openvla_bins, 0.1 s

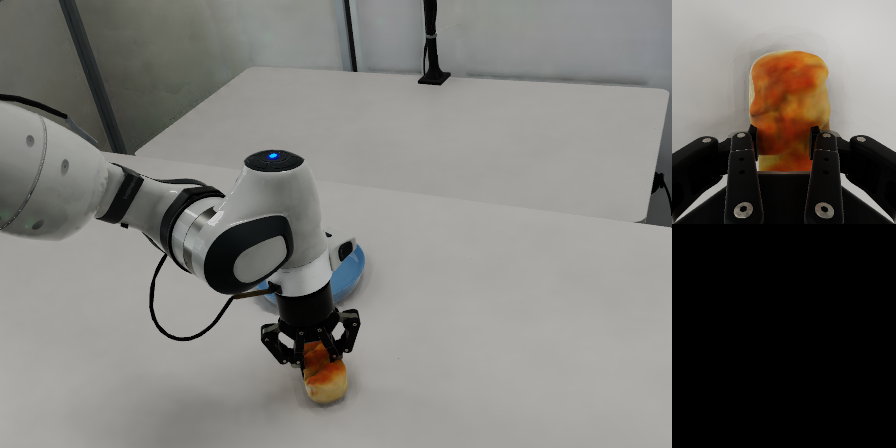R -24 209 978, 13 83 55, 99 -17 2, 39. Camera 736, -13 -82 -55

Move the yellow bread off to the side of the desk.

128 128 128 128 128 128 1
